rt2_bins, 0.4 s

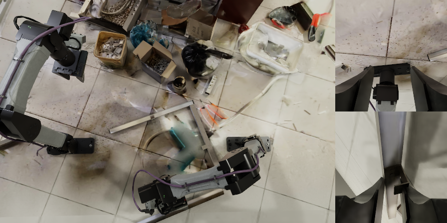R -246 -92 50, -68 -25 -69, 65 23 -72, 22. L 261 330 180, 1 0 -100, -19 -98 0, 53. Camera -1 4 923, 17 -4 -99, -1 -100 4

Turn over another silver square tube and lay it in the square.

0 129 125 116 128 128 128 255 128 128 128 128 128 128 98
